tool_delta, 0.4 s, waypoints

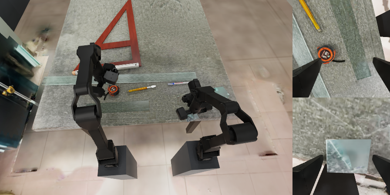R 235 836 344, 0 100 0, 94 0 33, 85. L -216 688 438, 13 99 -4, -27 -1 -96, 86. Camera 848, -2 88 48, 100 2 0

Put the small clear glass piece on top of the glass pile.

R500500500500500500473 L500500500500500500501
